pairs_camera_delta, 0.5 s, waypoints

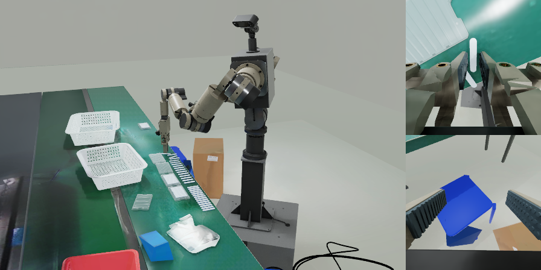R -133 -129 2737, -72 54 43, 30 -31 90, 76. L -203 81 2129, 0 94 35, 13 -35 93, 16. Base. Head 50 48. Camera 832, 0 -94 -34

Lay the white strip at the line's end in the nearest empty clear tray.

R: position x=+0 y=+0 z=+0 | L: position x=+1 y=+10 z=+3 rotation rx=-0.1 ry=+0.1 rz=+0.0 grip=-2 | base forward=+0 left=+0 turn_left=+0.0 | head pan=-0.1 tilt=-0.1
